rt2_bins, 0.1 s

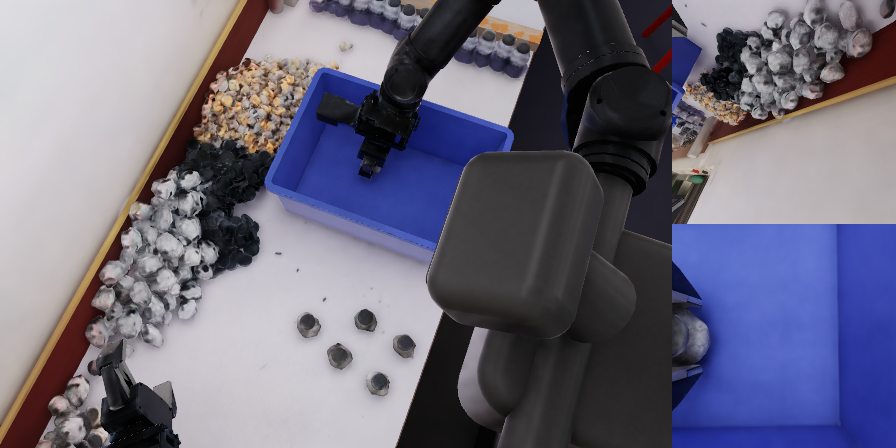R 313 -350 32, 11 0 -99, -1 -100 0, 45. L 472 184 303, 50 -72 -48, 49 -23 84, 105. Camera 166 212 1195, 13 -33 -93, -93 -37 0

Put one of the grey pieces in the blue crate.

0 128 128 128 128 128 129 113 128 128 128 128 128 128 4
